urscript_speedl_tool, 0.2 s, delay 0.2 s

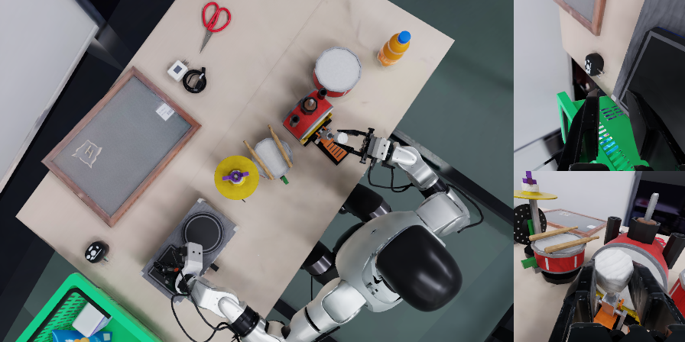R 210 1053 187, -95 4 30, 29 -16 94, 29. L -243 1057 -136, -72 63 30, 59 78 -23, 23. Camera 1194, 0 100 10, 100 0 0

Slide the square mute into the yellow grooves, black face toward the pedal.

speedl(in_tool([0.000, 0.000, 0.000, 0.00, 0.00, 0.00]), a=5) # right
rq_move(255) # right
speedl(in_tool([-0.003, -0.005, -0.001, 0.01, -0.02, 0.02]), a=5) # left
rq_move(180) # left
